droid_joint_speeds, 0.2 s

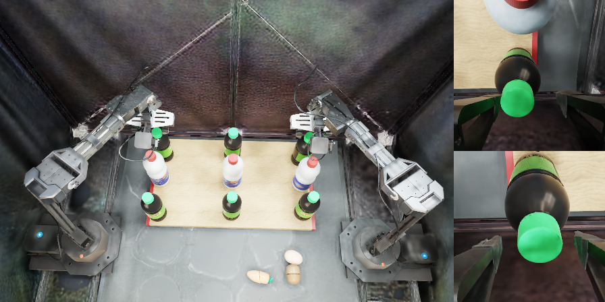R joints -56 6 -2 -1 86 -146, 328 -252 200, 0 -1 -100, 0 100 -1, 55. L joints 56 7 -3 3 89 145, 330 259 199, -2 7 -100, 0 100 7, 55. Camera -212 6 1238, 42 1 -91, 2 -100 0

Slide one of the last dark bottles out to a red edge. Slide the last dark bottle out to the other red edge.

[0.01, -0.04, -0.35, -0.02, 0.39, 0.00, 0.09, 0.00, -0.03, -0.35, 0.00, 0.39, 0.01, 0.08]
